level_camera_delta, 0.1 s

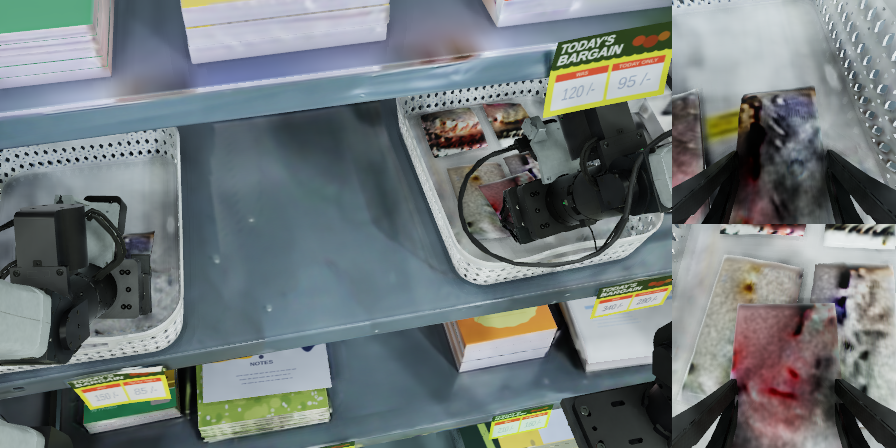R 247 671 544, -22 83 51, 93 3 36, 69. L -264 678 455, 0 70 72, 100 0 0, 67. Camera 695, 0 79 62, 100 0 0

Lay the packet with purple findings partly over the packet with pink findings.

R495475521512501502496 L501471514513501500497
